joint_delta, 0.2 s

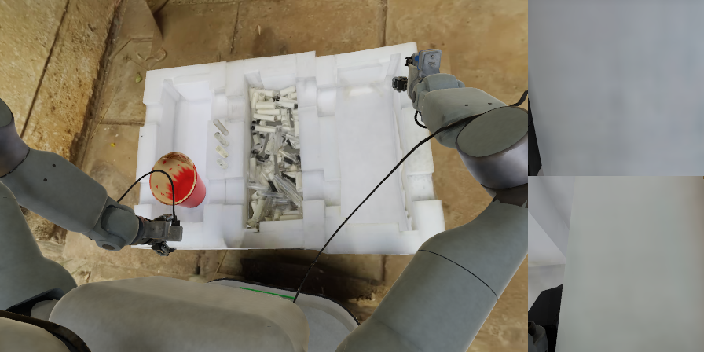R joints 20 59 -114 51 130 -4 -2, 720 -339 188, 61 8 -79, 12 -99 -1, 55. L joints 135 57 -21 -128 -66 13 -22, 154 320 186, -1 2 -100, -99 -13 0, 77. Camera 163 -175 1110, 22 24 -95, 14 -97 -21

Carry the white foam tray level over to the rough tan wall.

R503503538556493510565460 L464464571540574469547460
